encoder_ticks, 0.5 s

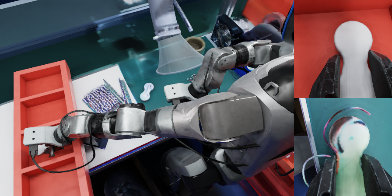R joints -59 -8 66 -5 75 69 -29, 174 99 52, 11 44 -89, 97 -24 0, 22. L joints -44 47 65 79 -3 17 18, 243 522 22, 23 67 -70, 97 -23 10, 24. Camera -83 324 642, 49 -23 -84, -43 -91 0
1373,1960,2796,1989,2907,2831,1720,22,1547,2582,2792,2949,2016,2241,2251,24

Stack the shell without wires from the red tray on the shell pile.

1381,1963,2791,1989,2904,2830,1713,44,1547,2582,2792,2949,2016,2241,2251,0
